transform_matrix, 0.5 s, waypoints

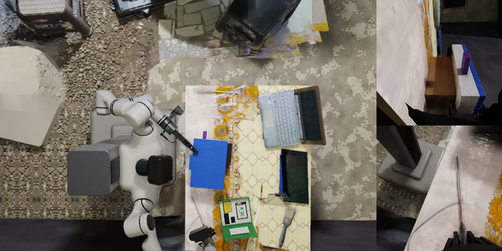R 268 -349 14, -7 16 -98, 92 39 0, 20. L 217 46 82, 74 -68 0, 0 0 100, 45. Camera 201 215 1998, -1 -3 -100, 100 0 -1
right matrix: -0.386 0.920 -0.069 0.268 0.906 0.392 0.161 -0.349 0.175 0.000 -0.985 0.014; gripper: 0.020
left matrix: 0.677 -0.001 0.736 0.217 0.736 0.000 -0.677 0.046 0.001 1.000 0.001 0.082; gripper: 0.045

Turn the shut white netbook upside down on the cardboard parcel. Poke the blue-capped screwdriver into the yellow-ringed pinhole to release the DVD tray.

right matrix: -0.379 0.923 -0.068 0.268 0.909 0.385 0.160 -0.349 0.174 -0.001 -0.985 0.012; gripper: 0.000
left matrix: 0.680 0.000 0.733 0.218 0.733 -0.004 -0.680 0.046 0.003 1.000 -0.003 0.081; gripper: 0.021
